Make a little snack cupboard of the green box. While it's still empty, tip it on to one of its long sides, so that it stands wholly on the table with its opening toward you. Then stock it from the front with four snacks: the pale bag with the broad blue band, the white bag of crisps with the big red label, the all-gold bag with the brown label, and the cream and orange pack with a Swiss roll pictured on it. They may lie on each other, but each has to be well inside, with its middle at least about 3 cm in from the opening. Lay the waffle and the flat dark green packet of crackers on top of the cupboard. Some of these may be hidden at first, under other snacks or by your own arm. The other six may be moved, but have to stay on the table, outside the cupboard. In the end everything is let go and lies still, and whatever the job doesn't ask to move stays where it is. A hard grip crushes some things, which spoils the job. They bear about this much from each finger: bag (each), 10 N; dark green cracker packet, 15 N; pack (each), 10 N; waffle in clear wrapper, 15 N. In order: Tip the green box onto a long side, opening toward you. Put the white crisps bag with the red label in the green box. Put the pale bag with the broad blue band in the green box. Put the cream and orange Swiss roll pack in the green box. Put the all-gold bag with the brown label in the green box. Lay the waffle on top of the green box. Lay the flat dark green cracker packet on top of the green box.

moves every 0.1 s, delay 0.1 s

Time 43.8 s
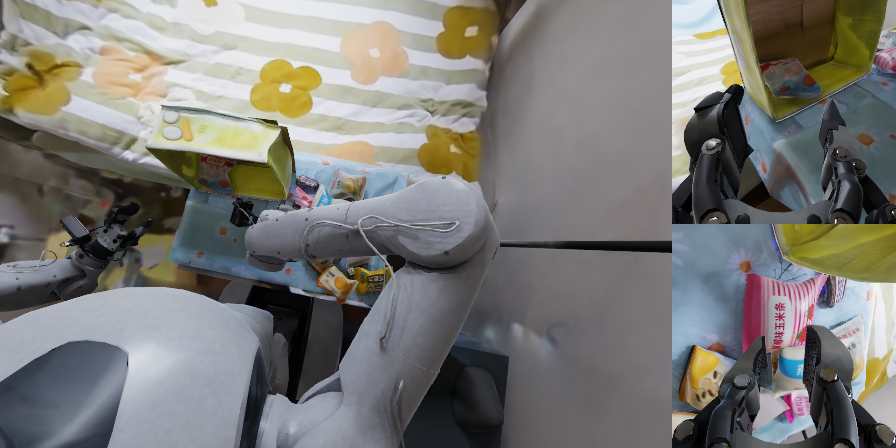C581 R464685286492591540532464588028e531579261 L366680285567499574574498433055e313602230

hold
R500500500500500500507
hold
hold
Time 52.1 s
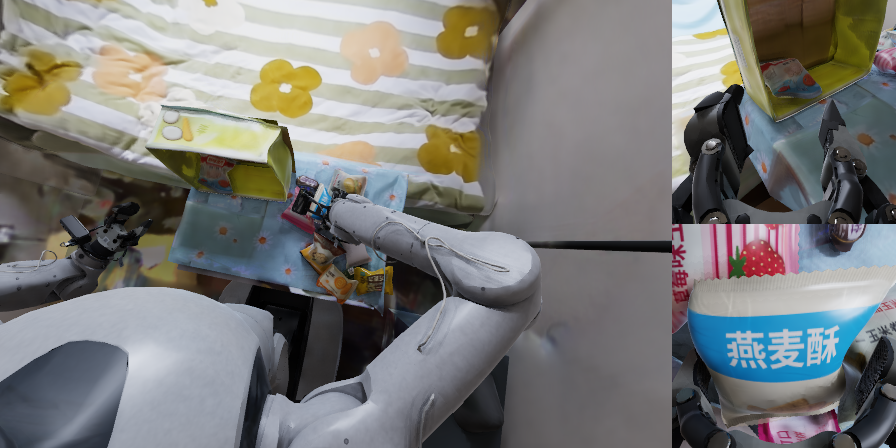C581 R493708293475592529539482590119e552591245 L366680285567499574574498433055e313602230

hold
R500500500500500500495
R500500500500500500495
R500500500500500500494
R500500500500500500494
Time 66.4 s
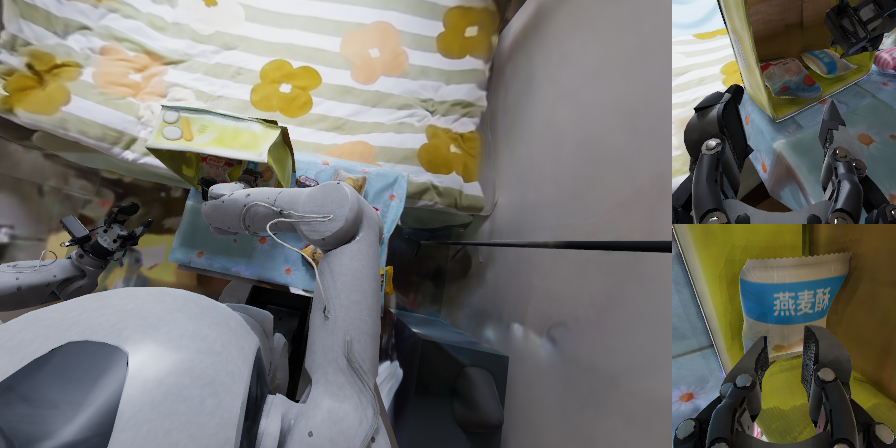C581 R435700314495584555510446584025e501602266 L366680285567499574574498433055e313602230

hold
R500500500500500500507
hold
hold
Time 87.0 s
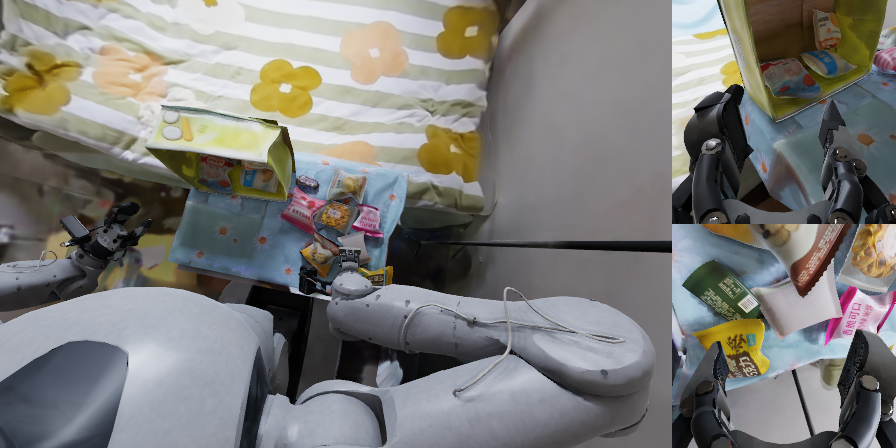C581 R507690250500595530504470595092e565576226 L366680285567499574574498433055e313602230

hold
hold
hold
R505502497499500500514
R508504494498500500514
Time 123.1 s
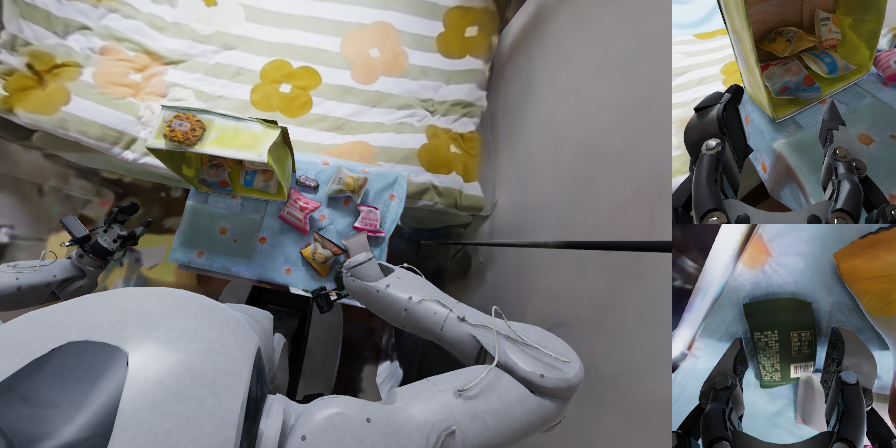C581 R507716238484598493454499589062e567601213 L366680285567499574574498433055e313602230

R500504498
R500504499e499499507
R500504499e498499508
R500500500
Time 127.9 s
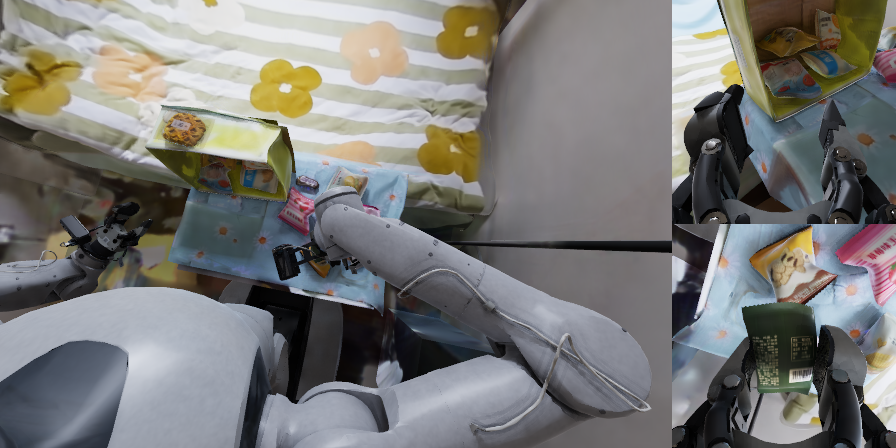C581 R491663261483598489467504594048e564581227 L366680285567499574574498433055e313602230

R473452547501504498500
R467461550501504498500
R461469552501505499500
R456482552500505499500
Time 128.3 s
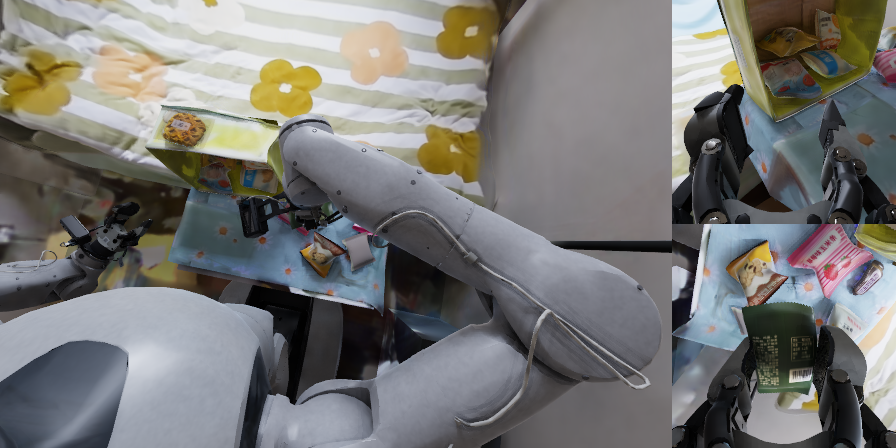C581 R479645280483598490474506596048e552569243 L366680285567499574574498433055e313602230

R452491551500505499500
R450499549499505499500
R449502548498505499500
R448504547498505499500
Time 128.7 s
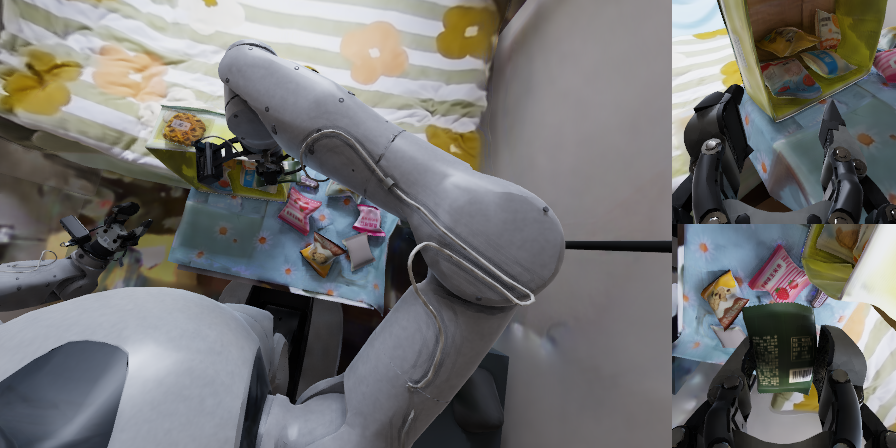C581 R460641300483598490482507598048e530565258 L366680285567499574574498433055e313602230

R447504547499505499500
R449507544499504499500
R452511541499504499500
R466519527499503500500
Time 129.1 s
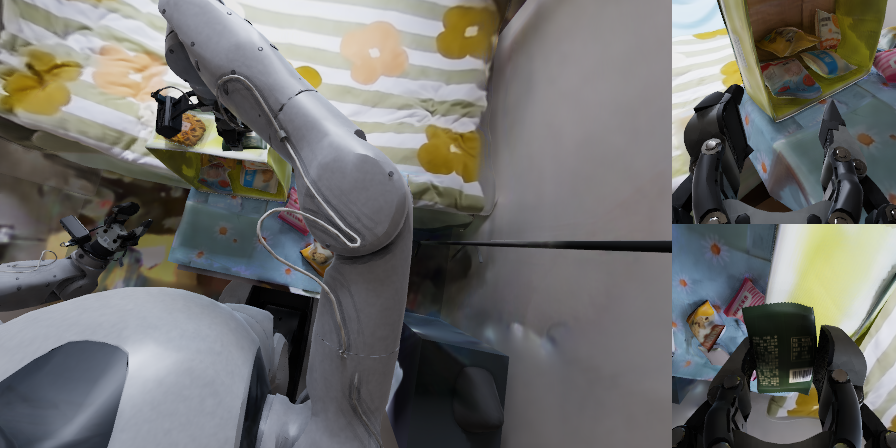C581 R441642320483598490489509599048e503571267 L366680285567499574574498433055e313602230

R477525513499502500500
R491521505
R495515500
R498507499
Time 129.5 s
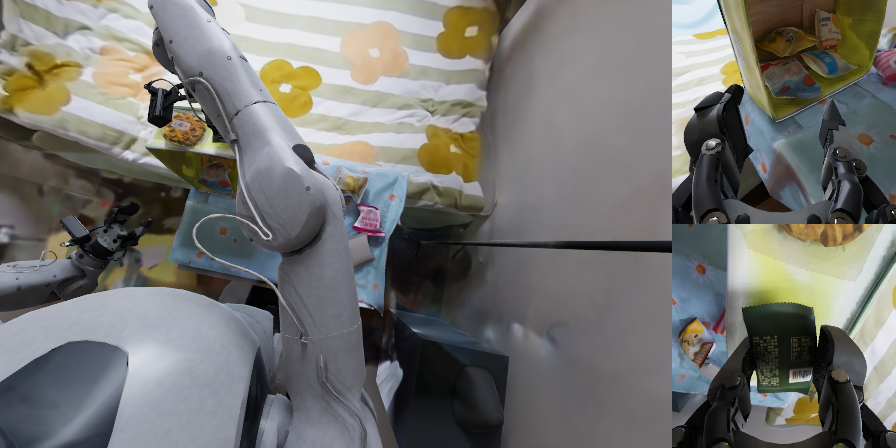C581 R434649326484598489492510599048e486579268 L366680285567499574574498433055e313602230

R498503499e499497500
Re499495500
Re499495500
Re499495500
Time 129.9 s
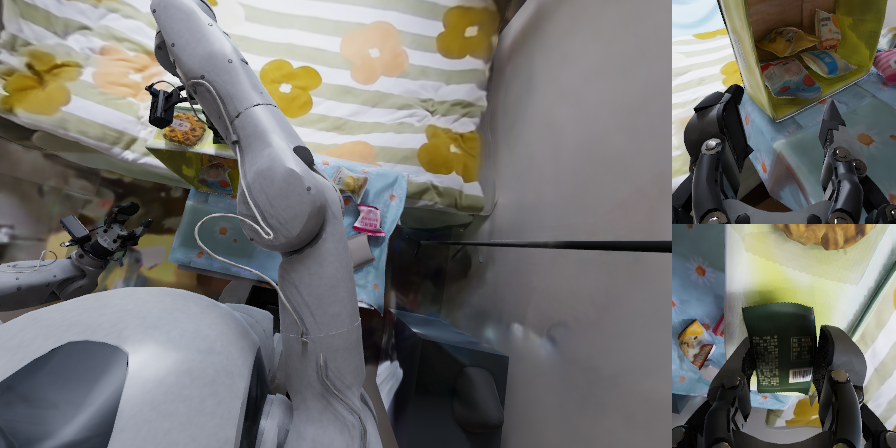C581 R434650325483598489492510599047e486580268 L366680285567499574574498433055e313602230

Re499495500
Re500495500
Re500494500
R500502500
R500503500
R499504499
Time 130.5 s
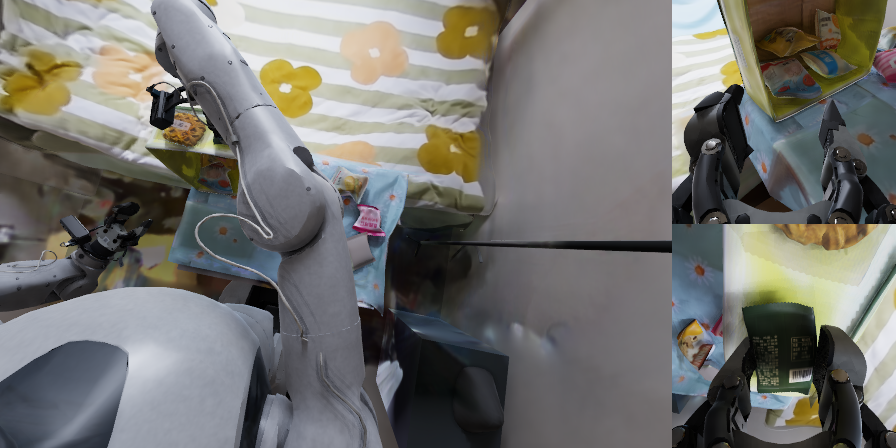C581 R434651325484598489492510599047e486581268 L366680285567499574574498433055e313602230

R499504499
R499504499
R500505500
R500505500
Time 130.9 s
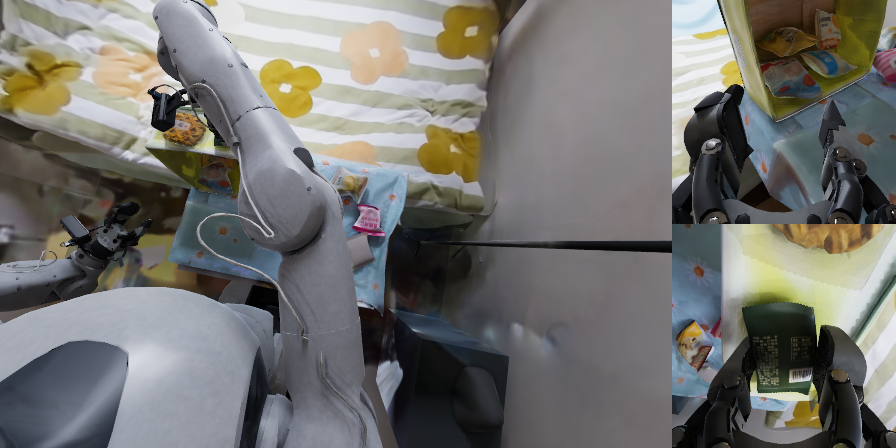C581 R433652325484598489492510599047e486582268 L366680285567499574574498433055e313602230

R500504500e499497500
R499504500e499496500
R501503501
hold
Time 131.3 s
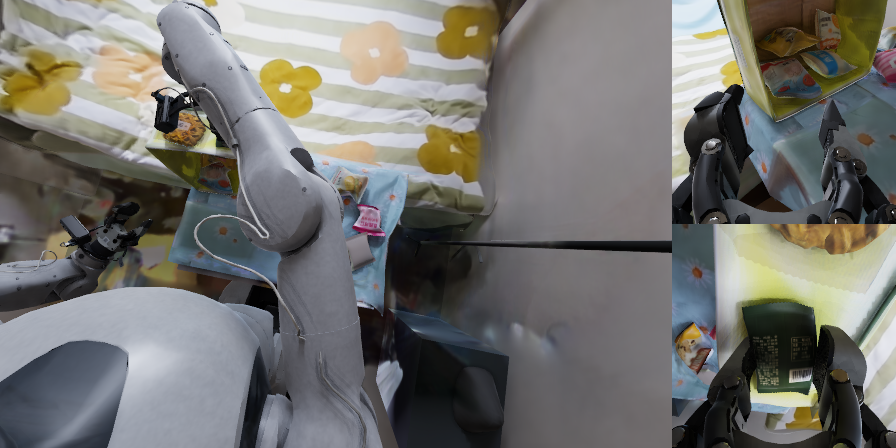C581 R434654325484598489492510599047e486582268 L366680285567499574574498433055e313602230

hold
Re500496500
Re501494500
Re501494500
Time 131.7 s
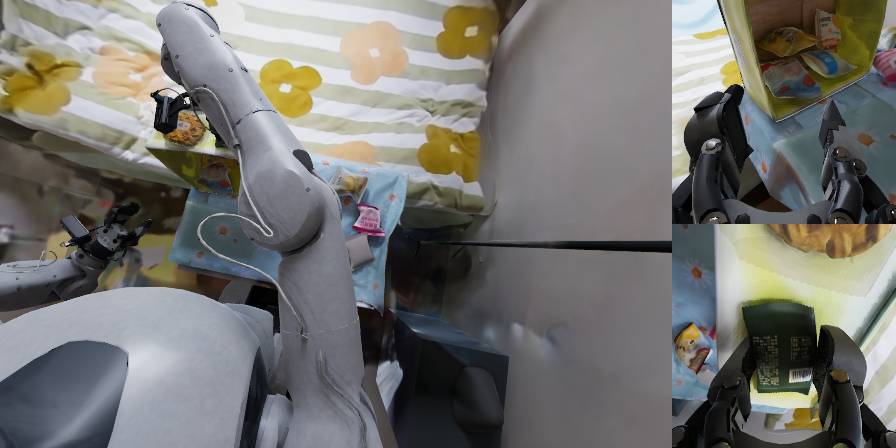C581 R433654325484598489492510599047e486583267 L366680285567499574574498433055e313602230

Re501494500
R501500500500500500530
R500500500500500500530
R500500500500500500520
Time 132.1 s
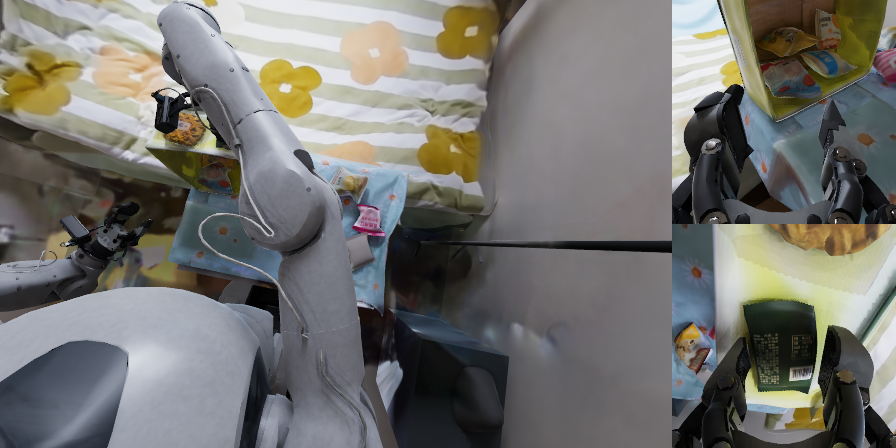C581 R433654325483598489492510599065e486583268 L366680285567499574574498433055e313602230

hold
hold
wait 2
R500494500
R501489501
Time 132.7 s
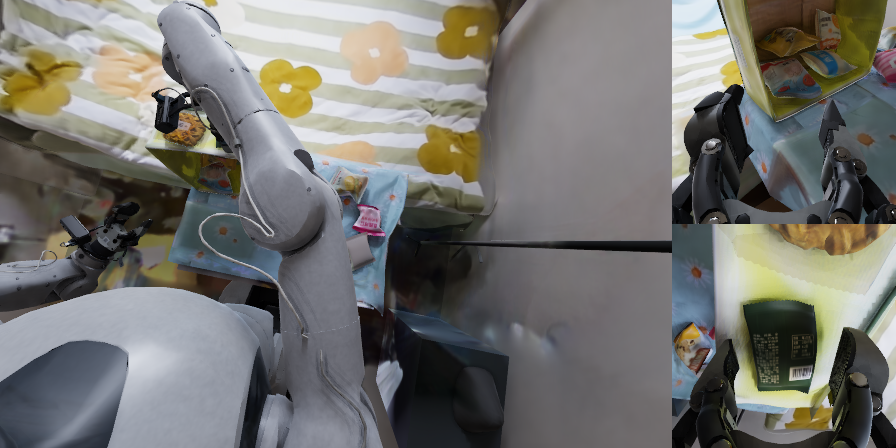C581 R434654325484598489492510599077e486582268 L366680285567499574574498433055e313602230

R504475503501501502500
R507465503501502503500
R512468498504507511500
R513477491506511520500
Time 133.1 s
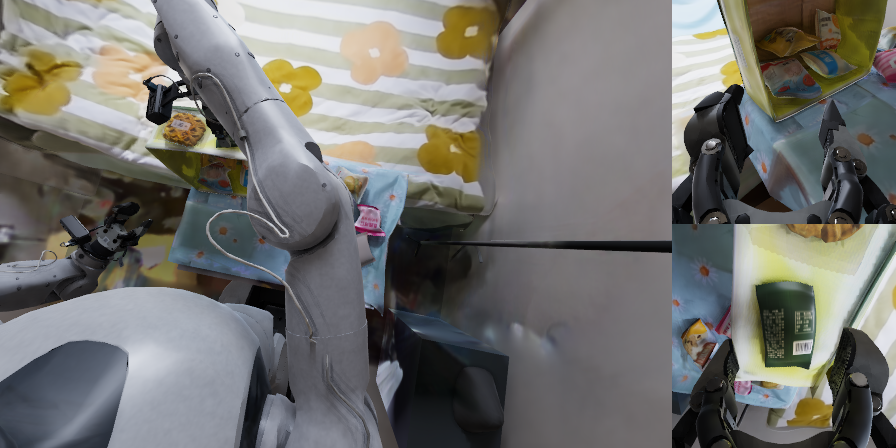C581 R434645325479597490494509599077e494578267 L366680285567499574574498433055e313602230

R521484487506512523500e594489486
R521488485506512522500e583501478
R519492483506512521500
R516493482505512523500
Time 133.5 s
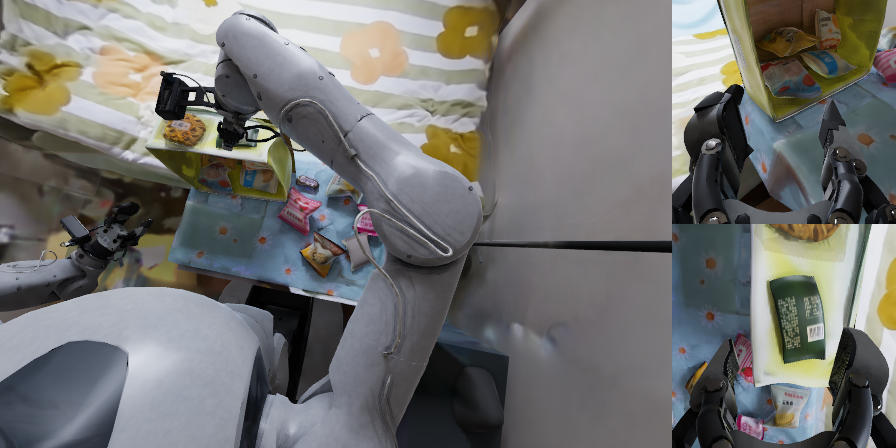C581 R439639320449586506510500599077e526575262 L366680285567499574574498433055e313602230

R517494483505513522500
R516494483505513522500
R514495484504510519500
R513498486503508516500
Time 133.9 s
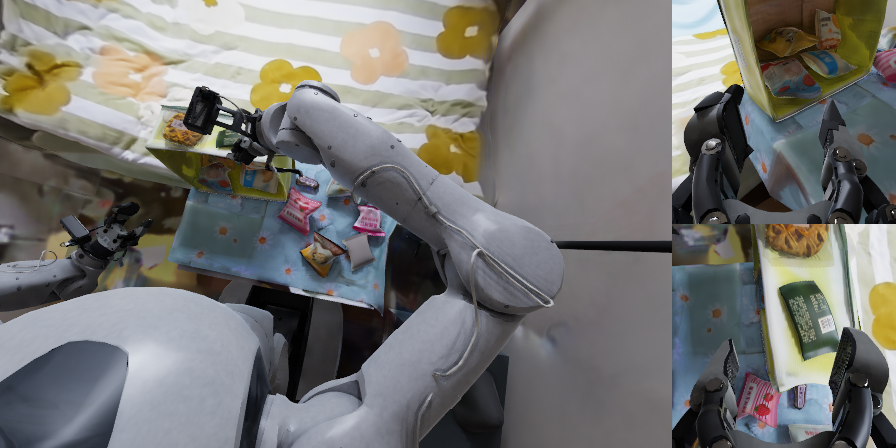C581 R444636314427564523528498596077e548583250 L366680285567499574574498433055e313602230

R508498492502506511500e518518478
R506500494500504506500e511513486
R502499497500502503500
hold
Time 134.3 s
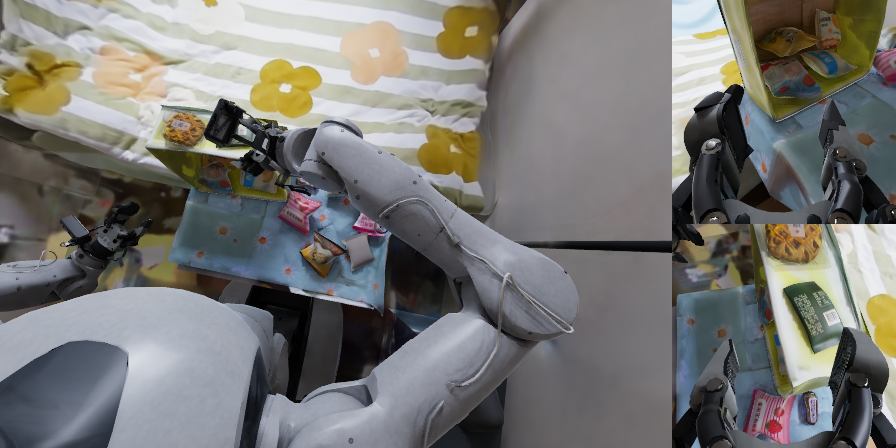C581 R446635311421553530535500594077e555589242 L366680285567499574574498433055e313602230

hold
hold
hold
hold
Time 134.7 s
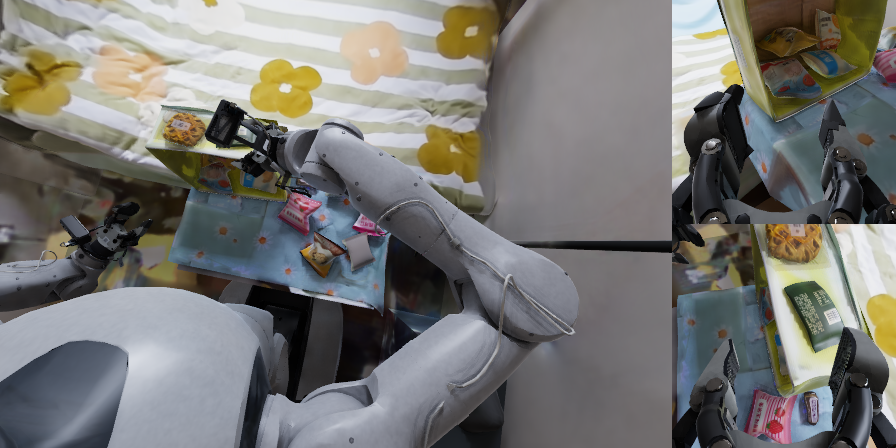C581 R447635311421553530536500593077e556590241 L366680285567499574574498433055e313602230

hold
hold
hold
hold
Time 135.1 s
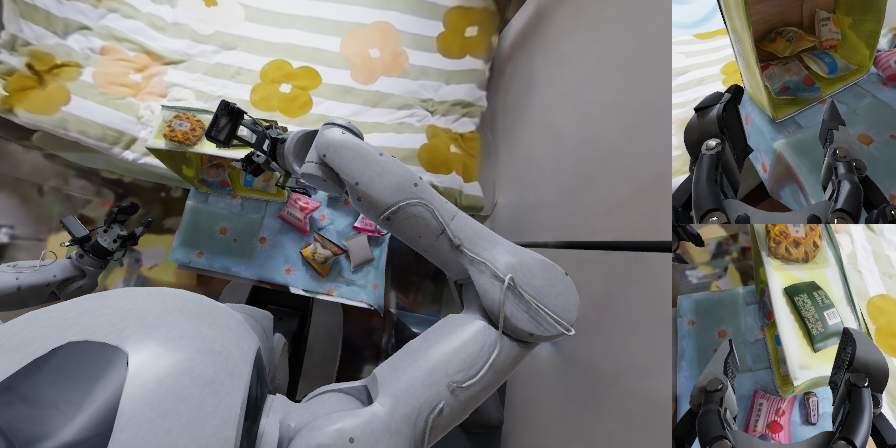C581 R447635311420553530536500593077e556590241 L366680285567499574574498433055e313602230

hold
hold
hold
hold
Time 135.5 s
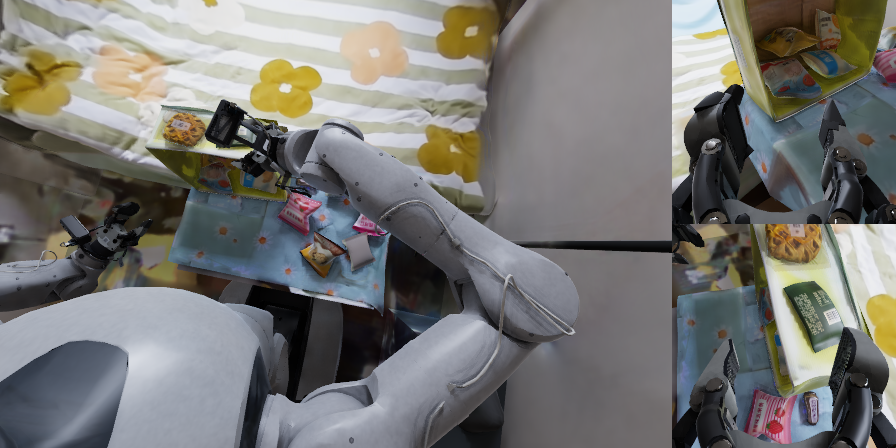C581 R447635311420553530536500593077e556590241 L366680285567499574574498433055e313602230

done
